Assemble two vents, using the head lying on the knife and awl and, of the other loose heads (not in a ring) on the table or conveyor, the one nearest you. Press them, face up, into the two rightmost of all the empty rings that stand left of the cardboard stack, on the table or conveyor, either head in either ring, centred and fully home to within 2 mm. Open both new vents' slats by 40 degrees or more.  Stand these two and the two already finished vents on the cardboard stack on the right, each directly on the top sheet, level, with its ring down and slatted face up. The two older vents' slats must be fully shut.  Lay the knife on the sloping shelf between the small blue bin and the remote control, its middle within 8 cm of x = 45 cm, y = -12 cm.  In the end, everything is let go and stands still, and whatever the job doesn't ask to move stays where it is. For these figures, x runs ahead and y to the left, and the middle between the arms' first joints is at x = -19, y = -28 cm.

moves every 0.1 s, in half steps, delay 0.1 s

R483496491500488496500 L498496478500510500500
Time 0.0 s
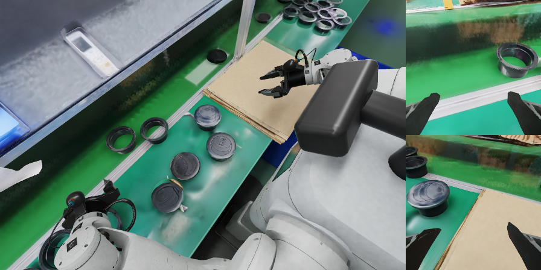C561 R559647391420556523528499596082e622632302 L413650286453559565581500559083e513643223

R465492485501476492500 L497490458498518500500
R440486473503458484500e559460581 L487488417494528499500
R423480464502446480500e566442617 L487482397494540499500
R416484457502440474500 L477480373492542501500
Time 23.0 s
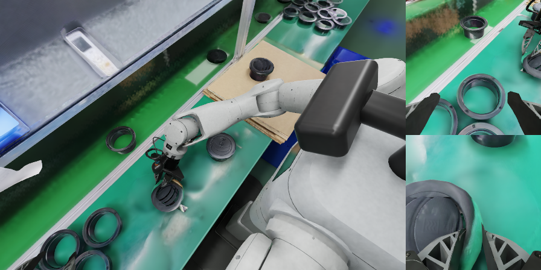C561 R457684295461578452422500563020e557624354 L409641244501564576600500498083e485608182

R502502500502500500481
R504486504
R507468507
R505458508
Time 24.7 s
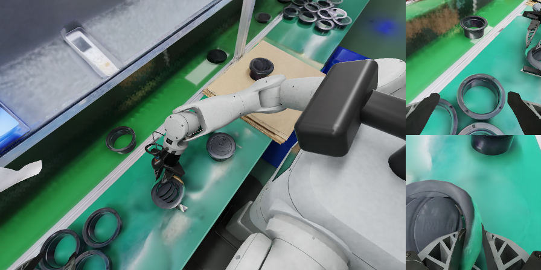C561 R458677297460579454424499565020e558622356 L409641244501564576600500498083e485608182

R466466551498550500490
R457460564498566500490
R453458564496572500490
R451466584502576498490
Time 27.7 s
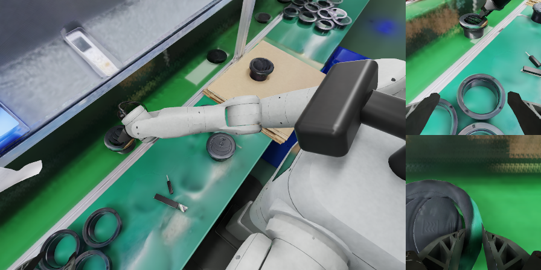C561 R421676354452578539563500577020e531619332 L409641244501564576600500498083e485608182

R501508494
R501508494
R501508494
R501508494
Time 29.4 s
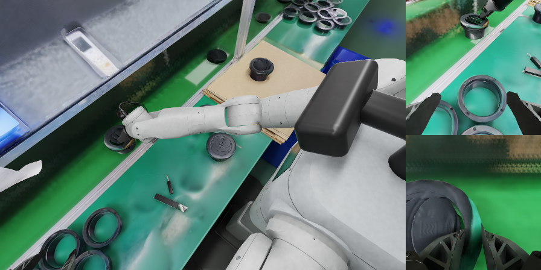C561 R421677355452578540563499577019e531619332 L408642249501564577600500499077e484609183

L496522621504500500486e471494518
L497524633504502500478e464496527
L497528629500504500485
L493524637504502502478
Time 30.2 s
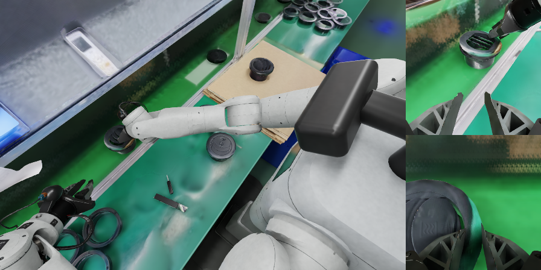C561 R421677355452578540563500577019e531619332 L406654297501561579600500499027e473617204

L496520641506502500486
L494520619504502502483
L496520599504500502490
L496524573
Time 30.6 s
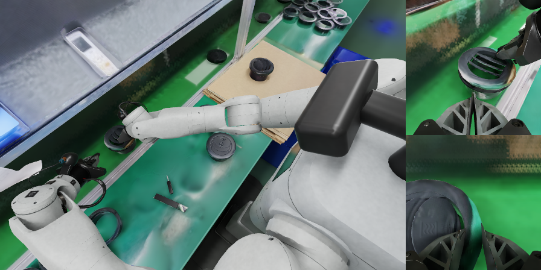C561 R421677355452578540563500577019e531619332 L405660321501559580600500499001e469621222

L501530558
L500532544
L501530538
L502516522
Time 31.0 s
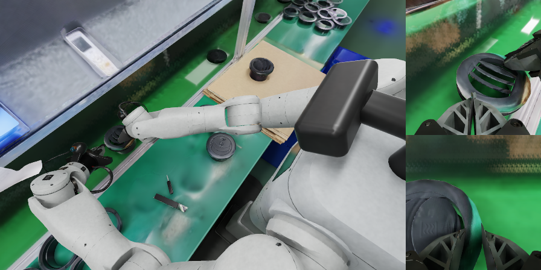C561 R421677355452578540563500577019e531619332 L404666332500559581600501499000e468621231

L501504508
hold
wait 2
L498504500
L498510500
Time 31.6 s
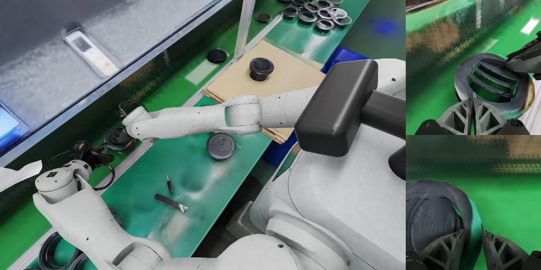C561 R421677355452578540563500577019e531619332 L405667334500559581600500499000e468621234

L500512502
L502512502
L502510502
L502510500
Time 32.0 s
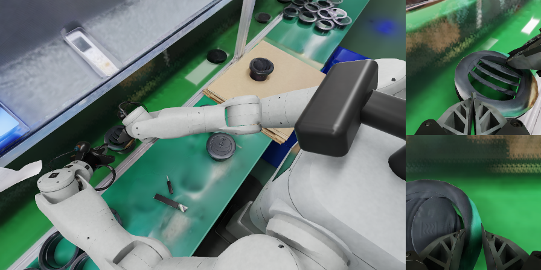C561 R421677355452578540563500577019e531619332 L404669334500559581600501499000e468622234

L502512500
L500514500
L502514500
L500512500
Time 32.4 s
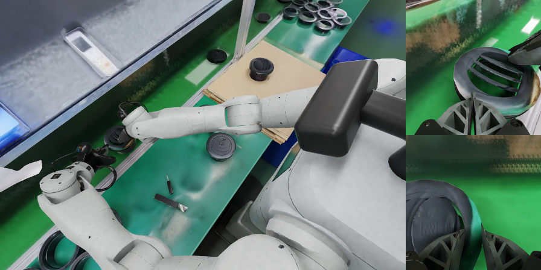C561 R421677355452578540563500577019e531619332 L404671334500558581600501499000e468622235

L502516500
L502518498
L504522498
L504524496
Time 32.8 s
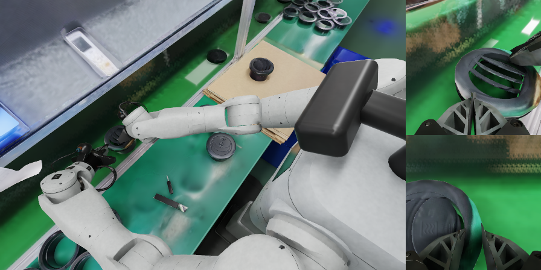C561 R421677355452578540563499577019e531619332 L404672334500557582600501499000e468622236

L506524496
L504516498
L506514498
L506514498
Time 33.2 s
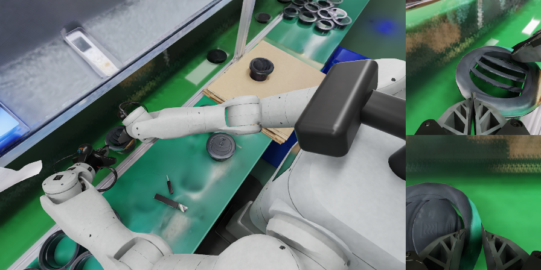C561 R421677355452578540563499577019e531619332 L404673334500558582600501499000e468622236

L506514498
L506514498
L506512498
L506512498
L506512498
L508516495
R500502502 L508518495
L508522495
R500504502 L510524495
L510522495
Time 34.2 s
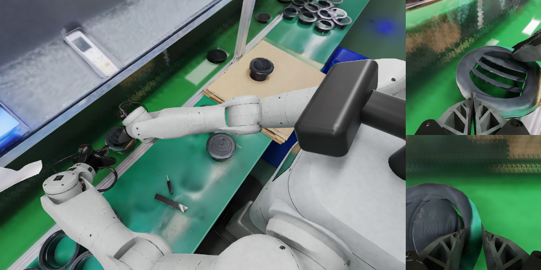C561 R420677355451578540563500578020e531619332 L403674334499557582600502500000e468622236

L512520495
L512520495
L512520495
L512520495
L512520495
L512520495
L512520495
L511494489
L511468483
L503456446
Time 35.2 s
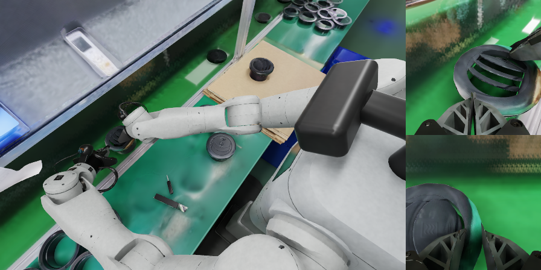C561 R420677355451578540563500578019e531619332 L405672333500559581600500499000e469622232

L499454412
R500484502 L498472376
R500466502 L499476366
R498454504 L499486390
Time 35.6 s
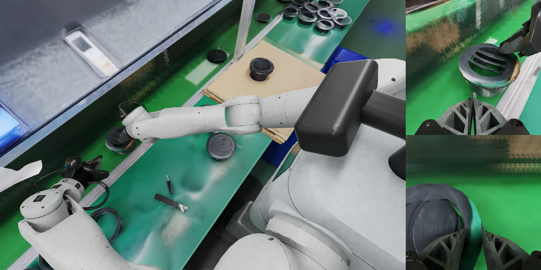C561 R421676354453579540563499578019e531619333 L405664316501558582600501499000e470622220

R492450503 L500492422
R492466505 L505498463
R492478505 L501500486
R495486506 L504500500
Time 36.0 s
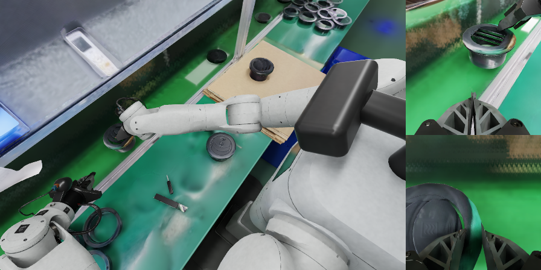C561 R421671354453579539563499578019e532619333 L404662302500559581600501500000e472620209

R494488504
R494488504
R494488504
R494490504
R496492502
R498496500
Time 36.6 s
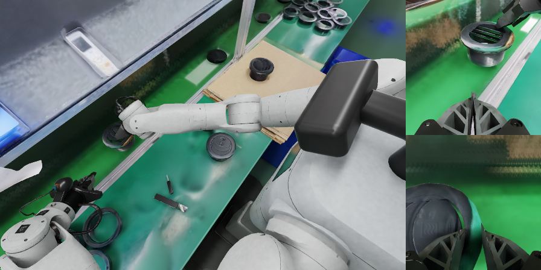C561 R421670355452578540563499577019e532619334 L404662302500559581600501499000e473620209

hold
hold
R521492512500496500490 L502490474500500500514
R544484524500492500490 L504480450498500498510
R576480544500488500490 L503476421496500500519
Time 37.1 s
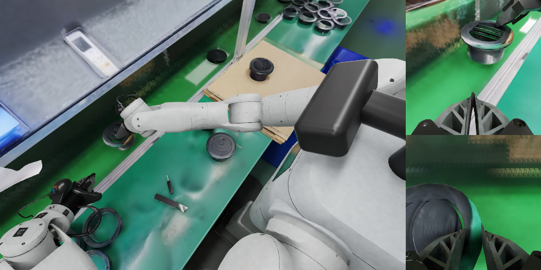C561 R423668357451578539562499579019e535620336 L405660299501558581600500499007e473619206

R592474548500484500490 L504472409496500500512
R603470558500482500490 L506474401494500500521
R603468554498482502490 L506474403494500500515
R603466556500482502490 L508474403494500500521
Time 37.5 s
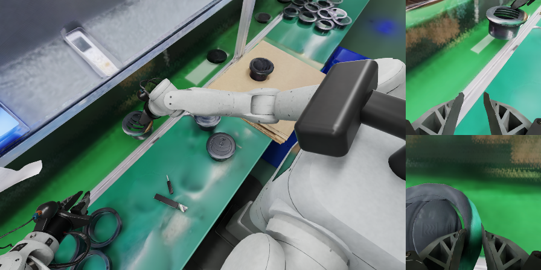C561 R442662367447578533552499585019e555626349 L406654282501560580600500498031e476614195

R603466554500482500490e615468583 L506474403496498500514
R603466556500482500490e619446584 L506474403496498498521
R603464562502482500490 L508476403494500499515
R605470557502482500490 L506474405494500500521e522452452
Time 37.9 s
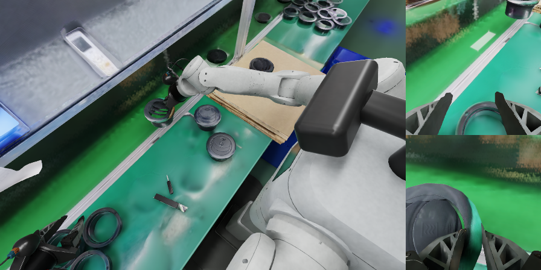C561 R463655379442578525540500592019e578619364 L407647263501562579600500498057e481607185

R607474557502484498490 L506474405494498499514e522452456
R609486559502484498490e621396534 L507484417494498499515
R610492563500482498490e618384522 L505488435496498498509
R614506565502482496490 L503498464498498498505e507474483
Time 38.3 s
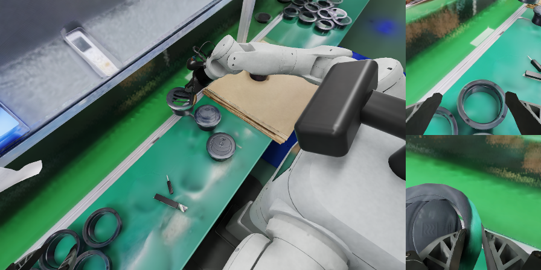C561 R484650390439577517527500596019e602603372 L409641247501563577600501498079e484600178

R612514565502484498490 L499502486e501470486
R616528563500484496490 L500508494
R618530564500486496490 L498504496
R616530567500486496490 L498502498
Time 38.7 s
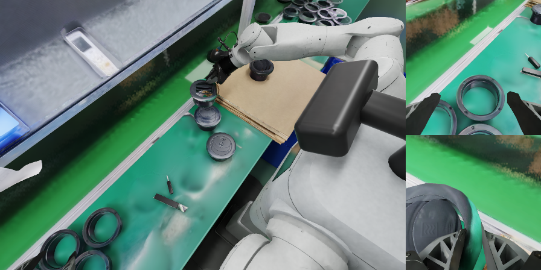C561 R505652402437577509513500599019e619583371 L409640244501564577600500498082e485596175

R616530567500486496490 L498504498e499478492
R616530567502486496490 Le497474492
R618530566502486496490 L501504494
R614528565500486496490
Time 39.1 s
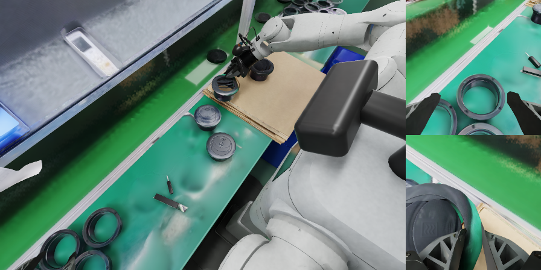C561 R526656413436577501500499600019e625573368 L409641244501564577600500499082e485594175

R612528565500488496490
R585532551500492498490
R561538535500496498490 Le496476494
R529540516 Le496474494
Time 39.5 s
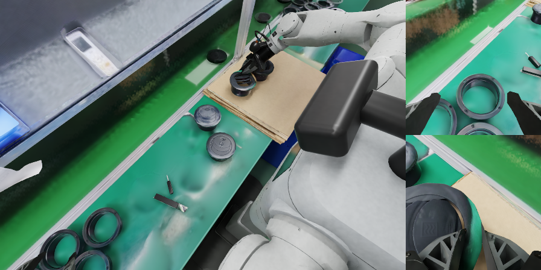C561 R545662424437578495490499600019e625574368 L409641244501564577600500499082e485593174

R513540507 L502504498
R504530500
R506522501
R504510504
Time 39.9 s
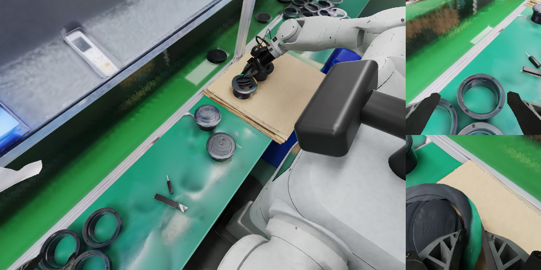C561 R547668425437578494490499599019e624578369 L409641244501564577600500499082e484591174

R504508502
R504506502
R504506502
R506506501
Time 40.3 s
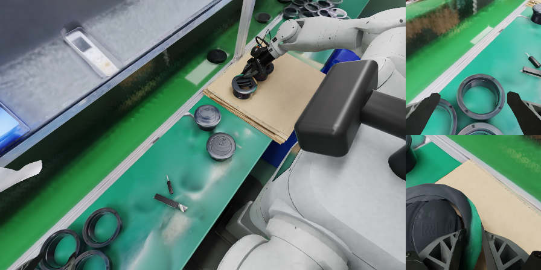C561 R547668425437578494490499599019e623579369 L409641244501564577600500499082e484590174

R506506501
R506506501
R506506501
R506506501500500498514
R506506501500500498508
R504506500498500500506
hold
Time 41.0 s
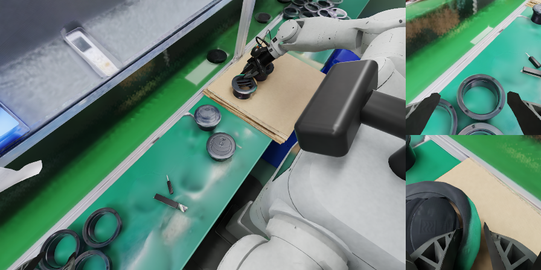C561 R547669426438578494490499599028e623579369 L409641244501564577600500499082e484590174

hold
hold
R500498500503496488500
R500496498504492476500
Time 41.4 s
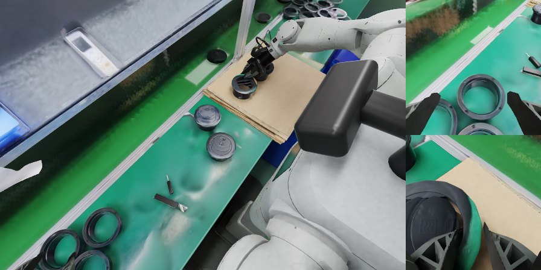C561 R548669425439579494489499599028e623580369 L409641244501564577600500499082e484590174

R488488499505488467500
R484484501507484461500
R480482502507484467500
R480482502508488473500
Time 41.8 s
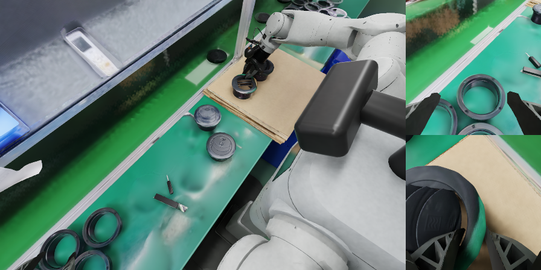C561 R549669425464593493480500598028e620583371 L409641244501564577600500499082e484590174

R486494501505494484505
R486506499500498496505
R498516500
R500516502
